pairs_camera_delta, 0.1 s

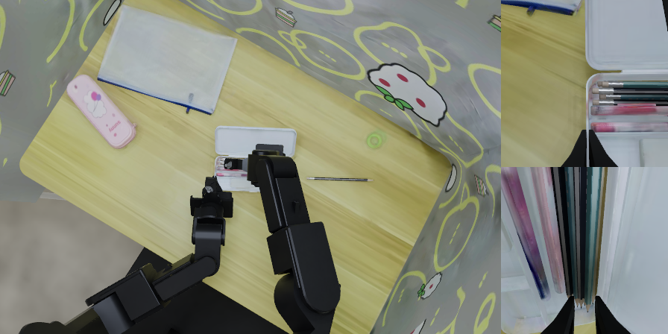R 63 -6 1253, 24 -5 97, 5 -100 -6, 16. L -91 35 1257, 2 -73 68, 100 5 1, 2. Camera 1278, 0 -10 -99

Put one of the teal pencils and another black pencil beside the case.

R: position x=+1 y=+1 z=+1 rotation rx=-0.1 ry=+0.3 rz=+0.2 grip=+2 | L: grip=-2
